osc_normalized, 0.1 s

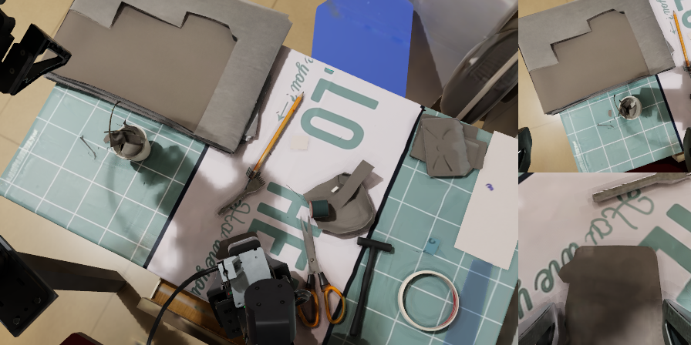R 257 31 13, 31 62 -72, 89 -45 0, 69. L 275 348 317, 48 -1 -87, -1 -100 1, 98. Camera 239 -16 826, 17 16 -97, 69 -73 0

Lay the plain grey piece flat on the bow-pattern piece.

[0.001, 0.001, 0.025, 0.004, -0.002, 0.004, -0.28, 0.000, 0.000, 0.000, 0.000, 0.000, 0.000, -1.00]
